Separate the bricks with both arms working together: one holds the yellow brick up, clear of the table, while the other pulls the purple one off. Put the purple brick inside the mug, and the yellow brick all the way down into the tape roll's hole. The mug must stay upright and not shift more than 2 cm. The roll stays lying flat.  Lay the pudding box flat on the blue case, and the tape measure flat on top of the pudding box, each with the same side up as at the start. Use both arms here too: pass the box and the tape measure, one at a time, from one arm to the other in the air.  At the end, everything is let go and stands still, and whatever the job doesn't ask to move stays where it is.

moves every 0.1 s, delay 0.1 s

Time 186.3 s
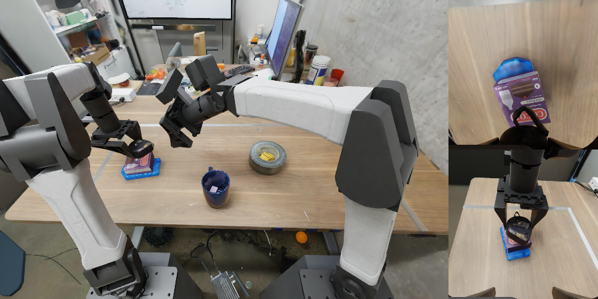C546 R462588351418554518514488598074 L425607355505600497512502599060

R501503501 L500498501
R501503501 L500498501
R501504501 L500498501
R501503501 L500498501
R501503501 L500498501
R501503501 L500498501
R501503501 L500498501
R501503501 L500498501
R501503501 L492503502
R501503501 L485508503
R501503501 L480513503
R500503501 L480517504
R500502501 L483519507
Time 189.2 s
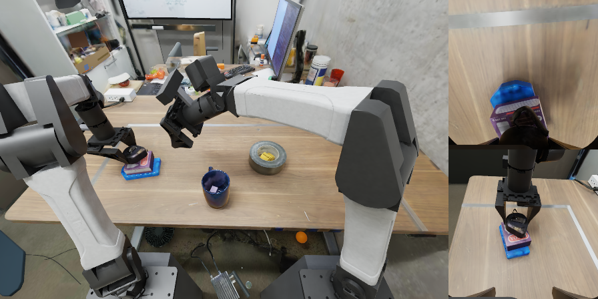C546 R463589351419555519515488598074 L417615356505600498512501599060

L500508500
L500508500
L500509500
L500508500
L500508500
L500509500
L500508500
L500508500
L500508500
L500508500
L500509500
L500508500
L500506500
L500504500
L500503500
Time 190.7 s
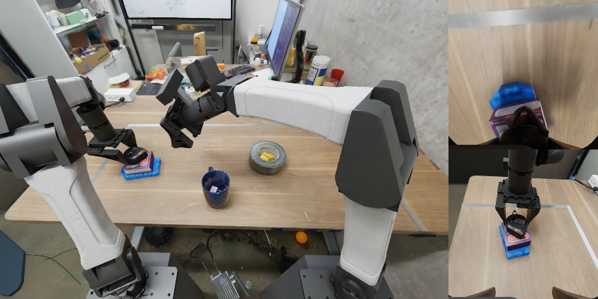C546 R463589351419555519515488598074 L417616356505600498512502599060

L500502500
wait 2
L500504500
L500506500
L500508500
L500508500
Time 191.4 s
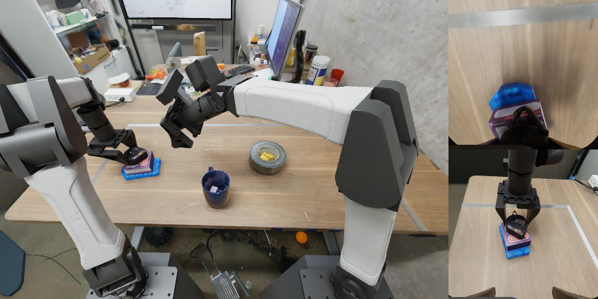C546 R463589351419555519515488598074 L417617356505600498512502599060

L500507500
L500506500
L500506500
L500506500
L500505500
L500505500
L500505500
L500505500
L500505500
L500505500
L501505500
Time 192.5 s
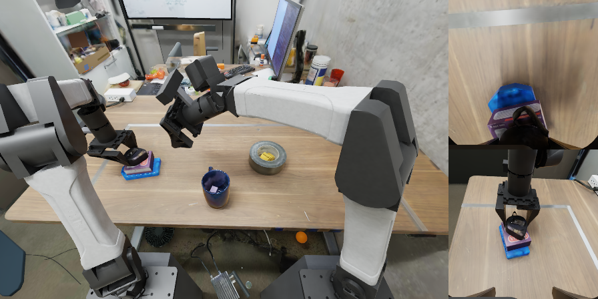C546 R463589351419555519515488598074 L417617356505600498512501599060

L501505500
L501505500
L501505500499500500515
L501505500499500500515
L501505500499500500514
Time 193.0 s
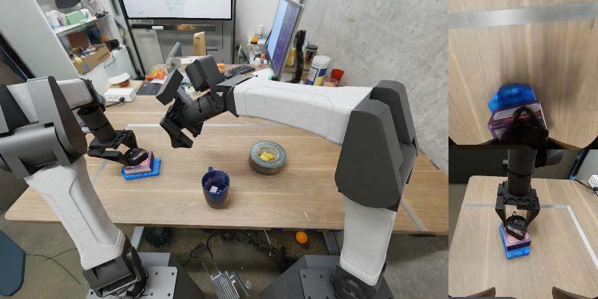C546 R463589351419555519515488598074 L417617356506600498512501599067

L501503499
hold
hold
hold
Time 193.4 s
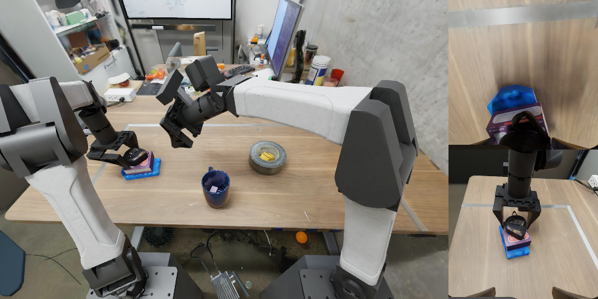C546 R463589351419555519515488598074 L417619355506600497512502599074

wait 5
L499488500
L499477500
L500465500
L501456500
L504455496
L506456493
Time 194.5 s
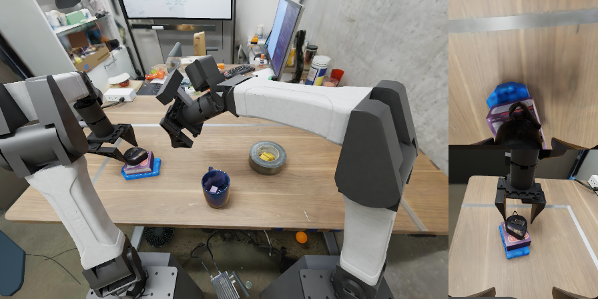C546 R463589351419555519515488598074 L416612358504600500512500599074

L507467491498499498500
L507478490497499498500
L508487490497499498500
L507488492
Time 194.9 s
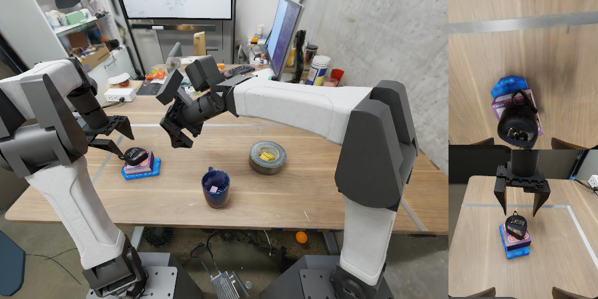C546 R463589351419555519515488598074 L416605358504600500512500599074

L505489495
L505489496
L505489496
L505489496
L505489496
L505489496
L505489496
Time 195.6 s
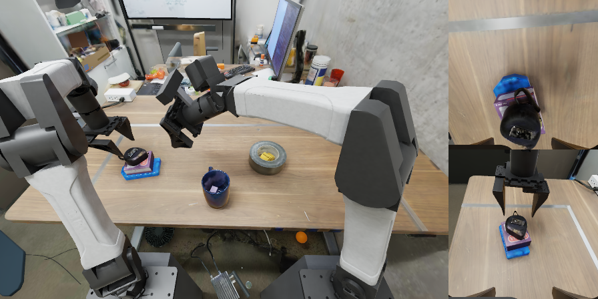C546 R463589351419555519515488598074 L417605357505600498512501599074

L504489497
L503490499
L502491501
L502492501
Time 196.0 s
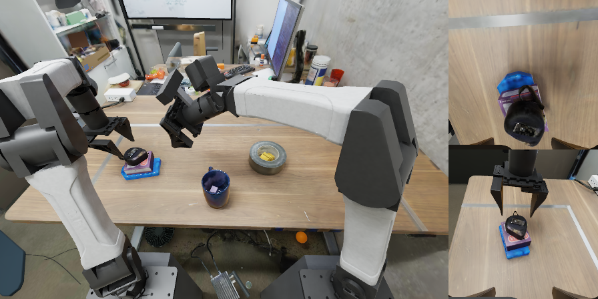C546 R463589351419555519515488598074 L417604356506600496511503599074

L502492502
L502492502
L502492502
L501492502
L501492502
L501492502
L501492502
L501492502
L501492502
L501492502
L501492502
L501493502
L501494501
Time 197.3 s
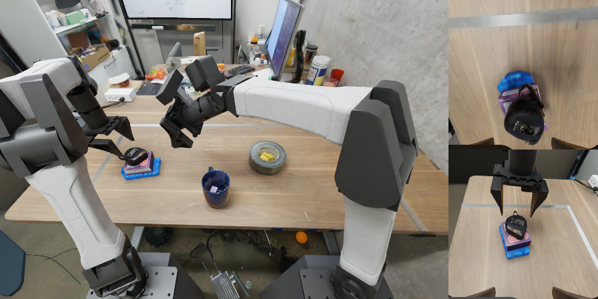C546 R463589351419555519515488598074 L417603356506600496511503599074

L501495501
L500495501
L500496501
L500497501
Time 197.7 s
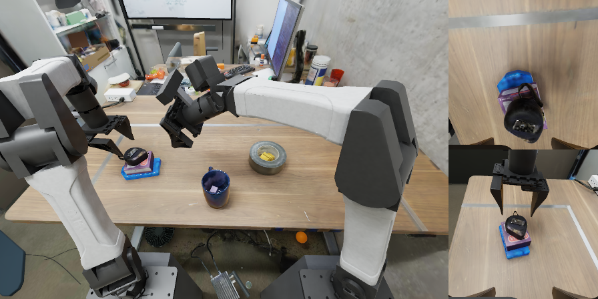C546 R463589351419555519515488598074 L417603356505600497511502599074

L500498500
L500497500
L500498500
